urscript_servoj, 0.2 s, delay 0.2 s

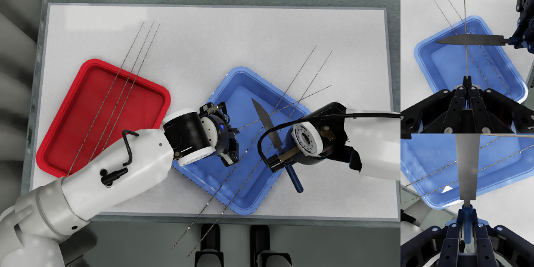R joints -79 -18 100 -93 -16 41 64, 339 -60 169, -16 4 -99, 49 -87 -12, 15. L joints -51 30 -67 -97 -32 -7 -63, 394 51 170, 18 -44 -88, -91 -41 2, 3. Camera 290 113 837, 15 1 -99, 2 -100 -1
servoj([-1.3791, -0.3106, 1.7532, -1.6178, -0.2842, 0.7128, 1.1243]) # right
rq_move(211) # right
servoj([-0.8924, 0.5235, -1.1769, -1.6939, -0.5505, -0.1260, -1.1003]) # left
rq_move(247) # left

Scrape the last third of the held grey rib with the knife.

servoj([-1.3430, -0.2394, 1.7168, -1.6183, -0.2591, 0.7895, 1.1294]) # right
rq_move(255) # right
rq_move(255) # left
